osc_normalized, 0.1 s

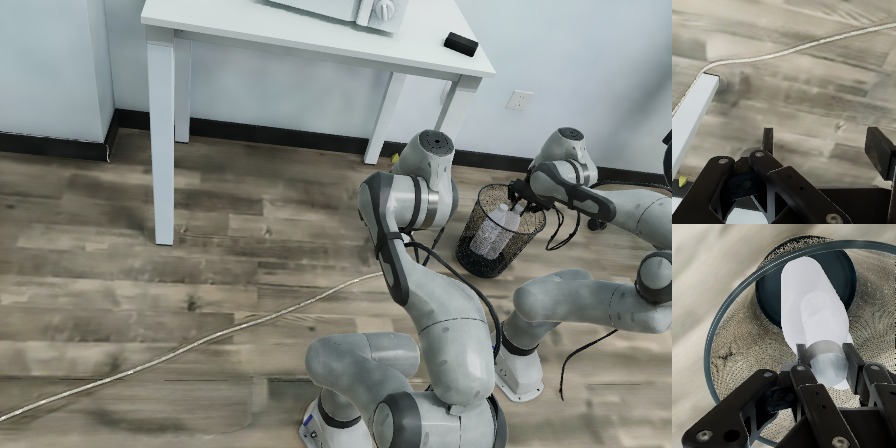R 321 -458 301, 9 -13 -99, 86 52 2, 29. L 265 151 464, 30 -12 -95, 15 99 -8, 70. Camera -394 794 1301, 56 -44 -70, -42 -88 22

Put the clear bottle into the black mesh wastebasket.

[-0.005, 0.000, -0.095, 0.003, 0.002, 0.000, 1.00, 0.000, 0.000, 0.000, 0.000, 0.000, 0.000, -0.58]
